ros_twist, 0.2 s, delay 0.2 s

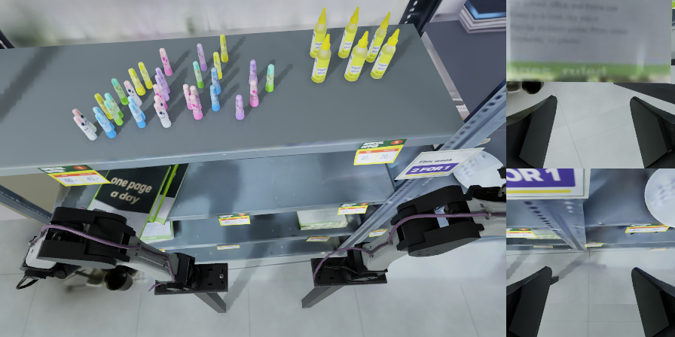R 109 -512 223, 83 -1 -56, 1 -100 3, 87. L 108 471 21, 65 -28 -70, -31 -95 9, 80. Camera -171 49 931, 50 -1 -87, -5 -100 -1

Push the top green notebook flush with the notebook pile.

right_twist: {linear: {x: 0.000, y: 0.000, z: 0.000}, angular: {x: 0.00, y: 0.00, z: 0.00}}
right_gripper: {position: 0.087}
left_twist: {linear: {x: 0.001, y: 0.004, z: 0.001}, angular: {x: 0.00, y: 0.00, z: -0.01}}
left_gripper: {position: 0.080}
